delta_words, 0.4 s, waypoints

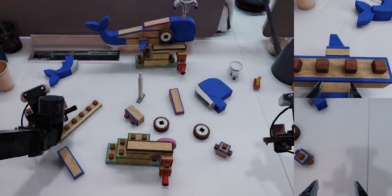R 342 539 333, -5 82 57, 100 -1 9, 40. L -306 646 479, -40 53 75, 87 -3 49, 31. Camera 707, 1 77 64, 100 -1 0

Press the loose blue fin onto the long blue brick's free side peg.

R right 0 close 1 L left 3 down 12 away 1 ccw 1 tipleft 1 close 12
